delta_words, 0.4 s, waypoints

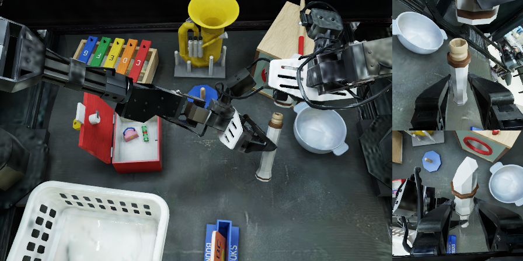R 167 550 354, -17 90 40, 98 20 -3, 32. L 148 645 296, 91 39 -16, 13 -63 -77, 24. Camera 770, 0 89 45, 100 1 0

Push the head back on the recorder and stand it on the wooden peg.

R right 3 down 6 near 3 tipright 1 close 32 L right 4 up 9 near 6 tipaway 1 cw 1 tipright 1 close 24
